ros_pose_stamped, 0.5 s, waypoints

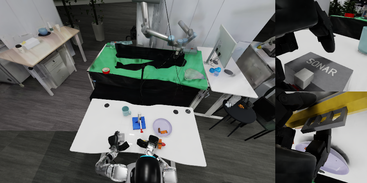R 284 -71 23, -2 1 -100, 99 -10 -2, 27, tips -9 67 131, -8 104 129, -48 45 62. L 304 222 48, 48 -14 -86, -88 -11 -47, 79, tips 1 -39 133, -1 -131 132, -40 -46 63. Camera -86 56 1163, 66 2 -75, 5 -100 2
right_pose: {position: {x: 0.2842, y: -0.0714, z: 0.0229}, orientation: {x: -0.742, y: -0.670, z: 0.002, w: 0.009}}
right_gripper: {position: 0.0270}
right_thumb: {thumb_x: -0.0095, thumb_y: 0.0670, thumb_z: 0.1310}
right_index: {index_x: -0.0081, index_y: 0.1036, index_z: 0.1290}
right_middle: {middle_x: -0.0477, middle_y: 0.0455, middle_z: 0.0624}
left_pose: {position: {x: 0.3044, y: 0.2217, z: 0.0479}, orientation: {x: -0.709, y: 0.655, z: -0.233, w: 0.117}}
left_gripper: {position: 0.0793}
left_thumb: {thumb_x: 0.0013, thumb_y: -0.0392, thumb_z: 0.1328}
left_index: {index_x: -0.0014, index_y: -0.1314, index_z: 0.1324}
left_middle: {middle_x: -0.0401, middle_y: -0.0463, middle_z: 0.0630}

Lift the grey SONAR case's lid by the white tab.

right_pose: {position: {x: 0.2614, y: -0.0639, z: 0.0695}, orientation: {x: -0.722, y: -0.679, z: -0.104, w: 0.081}}
right_gripper: {position: 0.0000}
left_pose: {position: {x: 0.3248, y: 0.2236, z: 0.0882}, orientation: {x: -0.726, y: 0.664, z: -0.159, w: 0.086}}
left_gripper: {position: 0.0694}
left_thumb: {thumb_x: 0.0019, thumb_y: -0.0435, thumb_z: 0.1332}
left_index: {index_x: -0.0006, index_y: -0.1285, index_z: 0.1327}
